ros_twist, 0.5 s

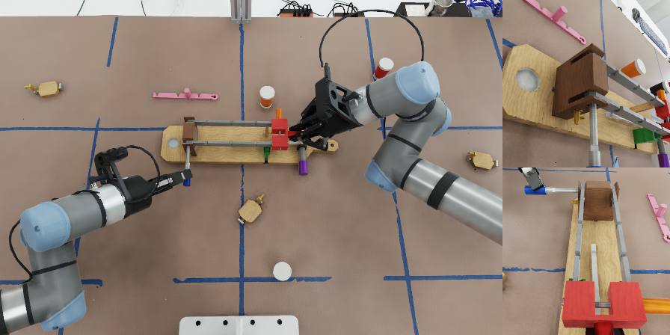R 536 -138 84, 4 65 -76, 100 -3 3, 18. L 428 133 86, 50 -62 -60, -1 -70 71, 16. Camera 173 -11 813, 35 -2 -94, -2 -100 2

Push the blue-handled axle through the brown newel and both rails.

right_twist: {linear: {x: 0.000, y: 0.000, z: 0.000}, angular: {x: 0.00, y: 0.00, z: 0.00}}
right_gripper: {position: 0.000}
left_twist: {linear: {x: 0.018, y: 0.000, z: -0.001}, angular: {x: 0.00, y: 0.00, z: 0.00}}
left_gripper: {position: 0.000}
